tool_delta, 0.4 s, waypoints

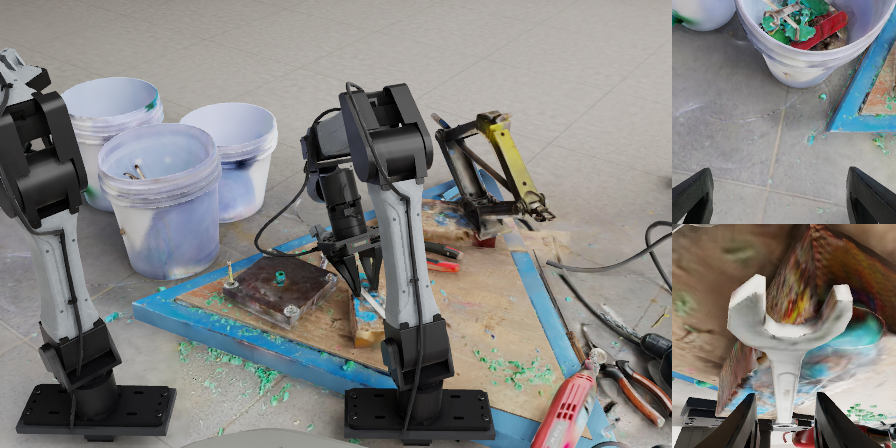R 46 782 977, 24 86 -44, 86 1 50, 32. L -467 543 1016, 25 83 49, 90 -1 -44, 73. Camera 835, 0 56 83, 100 0 0

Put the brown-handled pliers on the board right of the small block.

R491501484499501500501 L500500500500500500501
